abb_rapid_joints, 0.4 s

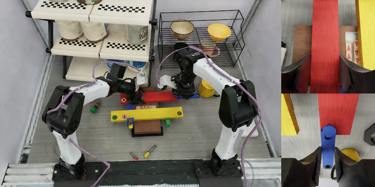R joints 20 106 86 -68 -8 -71, 324 -192 104, -1 17 -99, 100 3 0, 24. L joints -28 105 65 -9 48 41, 328 8 91, 4 -86 -50, -100 -5 0, 50. Camera -193 21 953, 53 0 -85, -2 -100 -1
T_ROB_R: MoveAbsJ [19.9,105.5,86.2,-68.4,-8.2,-71.4], vmax, fine, tool0;
T_ROB_R: g_MoveTo 23.8;
T_ROB_L: MoveAbsJ [-27.9,105.0,64.6,-8.6,48.1,40.9], vmax, fine, tool0;
T_ROB_L: g_MoveTo 50.0;

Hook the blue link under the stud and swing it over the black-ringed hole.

T_ROB_R: MoveAbsJ [20.3,105.9,86.6,-67.5,-11.2,-71.1], vmax, fine, tool0;
T_ROB_R: g_MoveTo 0.0;
T_ROB_L: MoveAbsJ [-28.1,105.7,63.7,-8.6,46.9,40.3], vmax, fine, tool0;
T_ROB_L: g_MoveTo 8.3;
